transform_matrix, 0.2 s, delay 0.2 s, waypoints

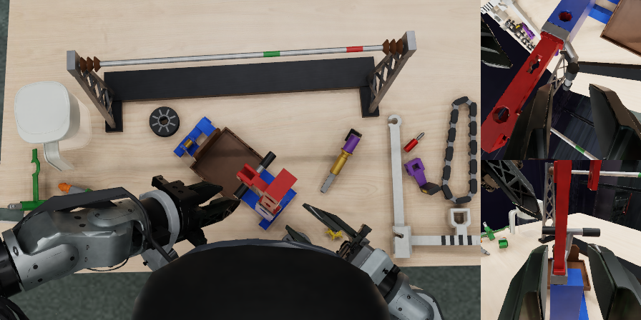R 159 -56 148, 61 79 7, 79 -62 3, 28. L 187 42 157, 33 -68 -66, 54 71 -46, 28. Camera 109 20 821, 18 0 -98, 2 -100 0
right matrix: -0.072 0.787 0.612 0.159 -0.037 -0.616 0.787 -0.056 0.997 0.034 0.074 0.148; gripper: 0.028
left matrix: -0.778 0.536 0.329 0.187 0.199 0.706 -0.679 0.042 -0.597 -0.463 -0.656 0.157; gripper: 0.028

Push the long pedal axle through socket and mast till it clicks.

right matrix: -0.248 0.820 0.516 0.162 0.162 -0.490 0.857 -0.079 0.955 0.296 -0.012 0.182; gripper: 0.029
left matrix: -0.783 0.532 0.323 0.186 0.190 0.699 -0.690 0.042 -0.593 -0.478 -0.648 0.157; gripper: 0.029
